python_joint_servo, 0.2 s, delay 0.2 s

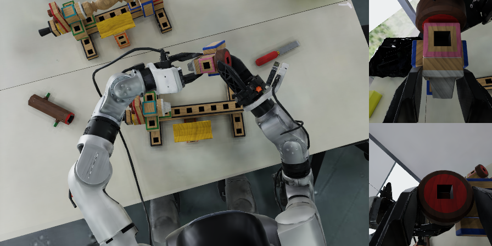R joints -20 -23 -9 -27 86 29 -10, 352 -101 232, 86 46 20, 45 -52 -73, 51. L joints -92 38 -102 42 -77 -39 -43, 369 -52 201, 15 -97 -18, -87 -5 -49, 31. Camera 146 32 834, 16 -4 -99, -22 -98 0
right.servo_j([-0.341, -0.400, -0.156, -0.469, 1.499, 0.513, -0.168])
right.gripper.move(0.051)
left.servo_j([-1.607, 0.668, -1.780, 0.729, -1.345, -0.678, -0.749])
left.gripper.move(0.031)

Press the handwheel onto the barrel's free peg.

right.servo_j([-0.349, -0.389, -0.123, -0.454, 1.478, 0.512, -0.161])
right.gripper.move(0.010)
left.servo_j([-1.602, 0.660, -1.776, 0.740, -1.347, -0.685, -0.754])
left.gripper.move(0.000)
